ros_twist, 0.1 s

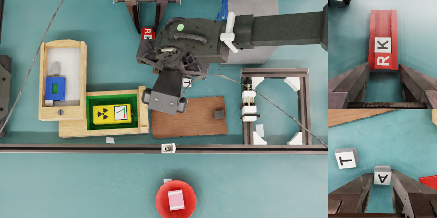R 72 5 15, 0 0 -100, 25 97 0, 18. L 174 65 13, -79 0 -61, 1 100 -1, 32. Camera -162 14 804, 18 1 -98, 1 -100 -1

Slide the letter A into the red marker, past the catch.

right_twist: {linear: {x: 0.000, y: 0.000, z: 0.028}, angular: {x: 0.00, y: 0.00, z: 0.00}}
right_gripper: {position: 0.000}
left_twist: {linear: {x: 0.000, y: 0.000, z: 0.000}, angular: {x: 0.00, y: 0.00, z: 0.00}}
left_gripper: {position: 0.000}
